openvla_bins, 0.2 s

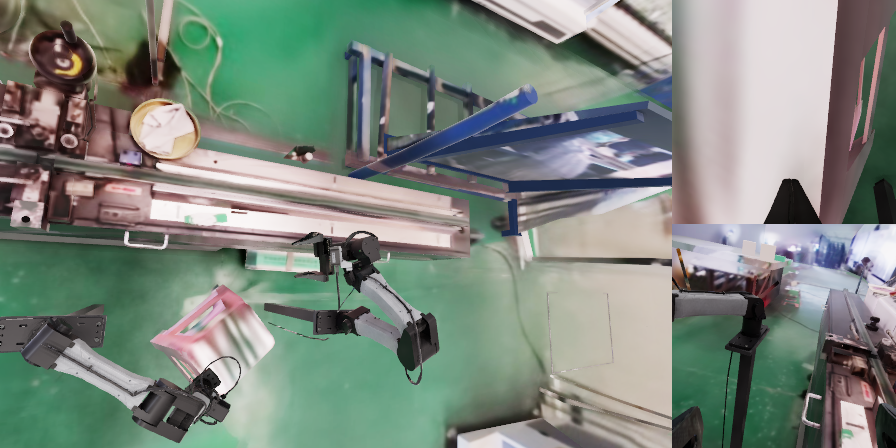R -99 96 912, -87 12 -49, -7 -99 -11, 84. L -472 552 1251, -23 1 97, -78 60 -19, 0. Camera 1100, 47 -15 -87

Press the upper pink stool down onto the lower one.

128 128 128 128 128 128 219 118 127 126 127 122 130 0
